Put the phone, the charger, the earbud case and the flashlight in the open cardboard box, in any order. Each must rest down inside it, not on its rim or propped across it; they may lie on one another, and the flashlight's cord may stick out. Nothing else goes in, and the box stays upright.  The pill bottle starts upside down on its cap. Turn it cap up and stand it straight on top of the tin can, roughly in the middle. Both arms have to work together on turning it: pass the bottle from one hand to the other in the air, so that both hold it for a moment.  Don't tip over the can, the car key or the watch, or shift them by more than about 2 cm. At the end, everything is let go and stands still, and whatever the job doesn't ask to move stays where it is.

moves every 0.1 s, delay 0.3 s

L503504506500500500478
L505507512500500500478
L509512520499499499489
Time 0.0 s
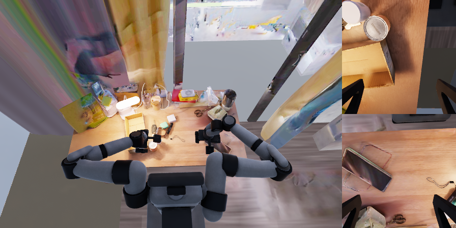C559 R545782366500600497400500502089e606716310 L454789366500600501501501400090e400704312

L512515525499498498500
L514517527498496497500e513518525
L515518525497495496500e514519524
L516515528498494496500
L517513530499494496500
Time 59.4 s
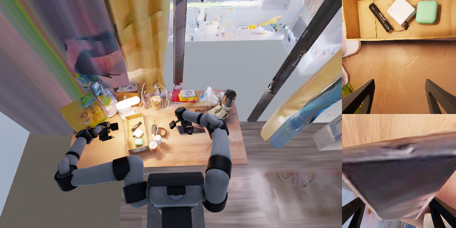C559 R525811401531592476484530594078e548711352 L402799393537588529519523405062e392710301

R485498505500494502490
R484497504499494503490
R485498504500495502490
R486498504500495502490
R485498504500494502490
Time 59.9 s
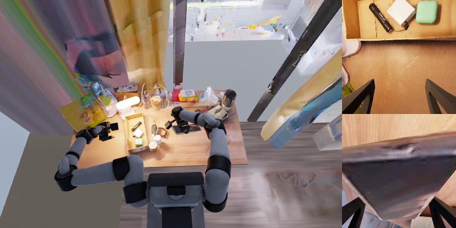C559 R517810402529593478473530592078e545711353 L402799393537588529519523405062e392710301

R484498504500494502490
R484498503500494503490
R485498503500495503490
R486498504501495502490
R485498504501494502490
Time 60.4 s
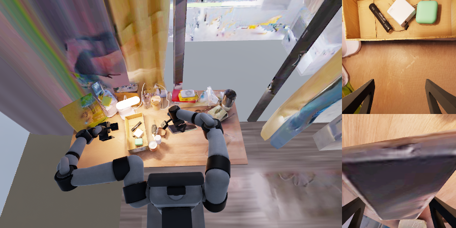C559 R510809404528594481463529588078e542711353 L402799393537588529519523405062e392710301

R483498504501494503490
R483498504501494503490
R485499504501495502490
R485499504501495502490
R484498504501494503490
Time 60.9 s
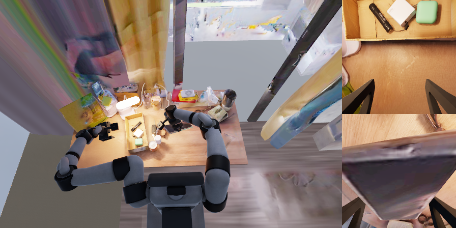C559 R503808405525595484453527584078e540712353 L402799393537588529519523405062e392710301

R483498504501494503490
R483498504502494503490
R484498504502495502490
R484498504501494502490
R483498503501494503490
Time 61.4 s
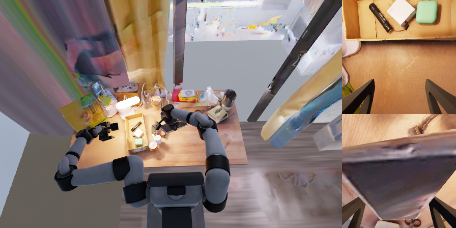C559 R496807406523596487444524579078e537712354 L402799393537588529519523405062e392710301

R483498502502494503490
R483498503502494503490
R483498503502494502490
R483498504502494502490
R483499503502494503490
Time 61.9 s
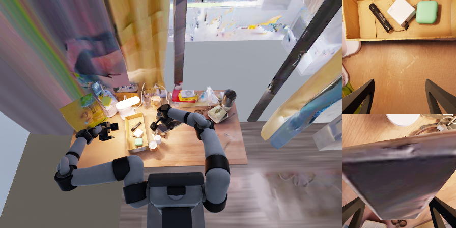C559 R489806407520597491436520574078e534713354 L402799393537588529519523405062e392710301

R483498503502494503490
R484498503502494502490
R484498504502495502490
R483498503502495503490
R483498502502494503490
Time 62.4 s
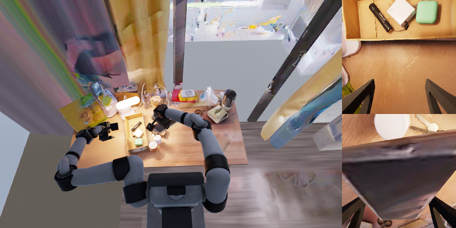C559 R482806408518598496427516567078e530713353 L402799393537588529519523405062e392710301

R483498502502494502490
R483498503502494502490
R483498502502494502490
R483498502503494502490
R483498502503494503490e495505500
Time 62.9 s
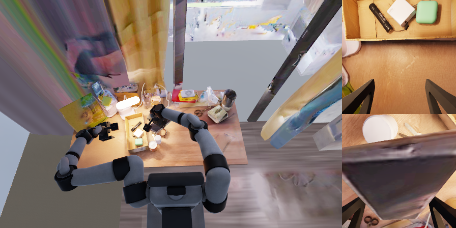C559 R475805409515599500421512560078e527714353 L402799393537588529519523405062e392710301

R482498502503493503490e495505500
R483499502502493502490
R482499500502494502490
R482497501503494502490
R483498502503493502490
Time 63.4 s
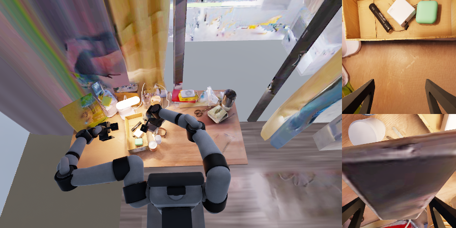C559 R469804411512599505415507552078e524715353 L402799393537588529519523405062e392710301

R483498502503493502490
R482498501503494502490
R482497501503494502490
R482497501503493502490
R483498500503493502490
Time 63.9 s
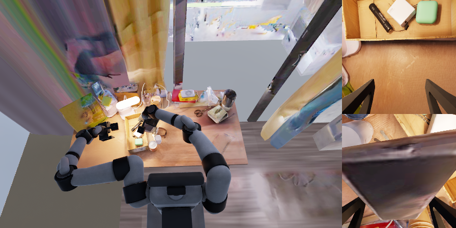C559 R460803411508599511409503541078e519715352 L402799393537588529519523405062e392710301

R482499500503493502490
R482498500503493501490
R483498500503493501490
R481499499503493502490e493505498
R482500499504492502490e495506499
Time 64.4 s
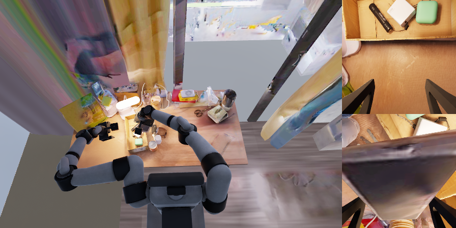C559 R453803412505598517404500530078e514716350 L402799393537588529519523405062e392710301

R484502498504492501490
R483501497503493501490
R482501497503493501490
R483503498504492501490e495508499
R485503497504492500490e499510500
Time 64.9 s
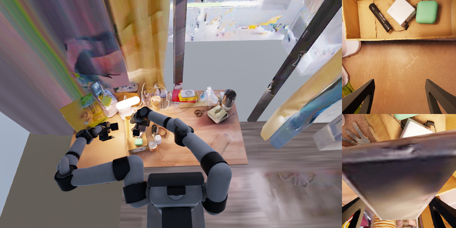C559 R446802412501597524401497517078e510717349 L402799393537588529519523405062e392710301

R486506494504492500490
R486507495504491500490
R482506494505490500490
R484508492505491500490e502514499
R490511493505491500490e509518502
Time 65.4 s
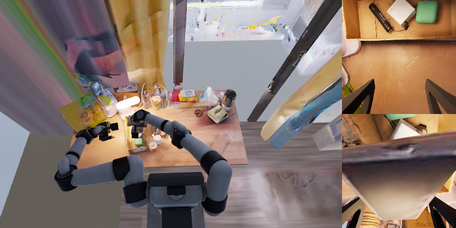C559 R440805411498595531400497503078e507720348 L402799393537588529519523405062e392710301

R495514493504492500490
R502517495503494498490
R502515496503495499490
R498514493503495500490e506514500
R497512494503496500490
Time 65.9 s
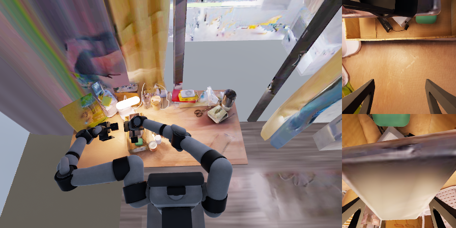C559 R434808408493592537401498488078e507725347 L402799393537588529519523405062e392710301

R499509496502498500490
R500508498
R498508497
R498509497
R499509497501499500490e503512498
